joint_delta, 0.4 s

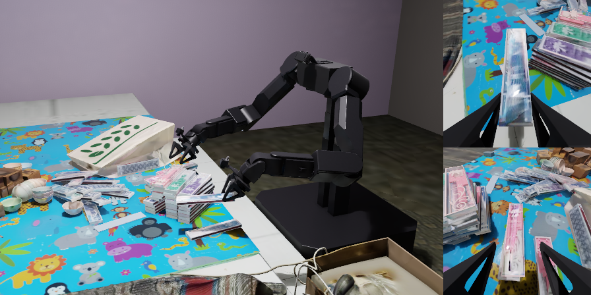R joints -37 23 41 -72 -38 -4 36, 618 -158 110, 77 30 -57, 37 -93 2, 76. L joints 30 -38 -25 81 45 -3 -53, 564 317 137, 67 -19 -72, -28 -96 -1, 48. Camera 1076 1686 853, -32 -88 -34, -94 34 0

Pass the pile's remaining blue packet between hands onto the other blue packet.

R520492507512503489492501 L439541511533437634528487
